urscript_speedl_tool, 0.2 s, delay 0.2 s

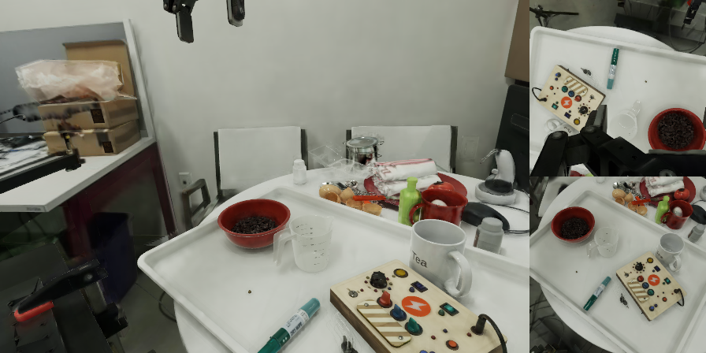R -72 -11 470, -1 96 -29, -83 16 54, 88. Camera 425, -3 39 92, 100 8 0

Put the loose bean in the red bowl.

speedl(in_tool([-0.052, 0.025, 0.223, -0.11, -0.17, 0.03]), a=5)
rq_move(11)
